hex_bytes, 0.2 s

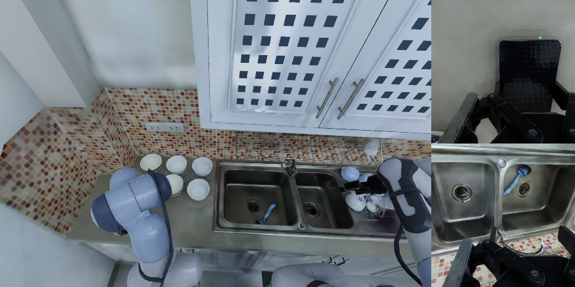R 590 778 415, -32 91 25, -95 -32 -3, 88. L -458 1138 428, 0 100 1, -66 1 -76, 74. Camera 1345, 0 74 67, 100 0 0

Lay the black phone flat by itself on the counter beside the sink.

8008008008008008000008087FF8238008008009DE
